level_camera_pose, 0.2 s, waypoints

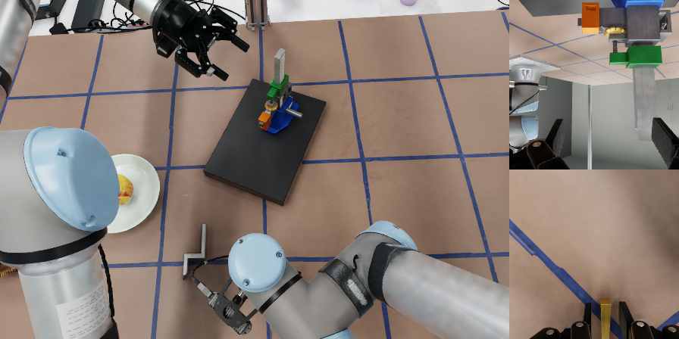R -25 788 84, -1 100 0, -75 0 66, 28. L -65 559 488, 80 39 -45, 49 0 87, 80. Camera 808, -5 91 41, 100 5 0
R494697271499600500425500566028 L484640372580539455549500587080

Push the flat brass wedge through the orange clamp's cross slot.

R494698271500600499425500566025
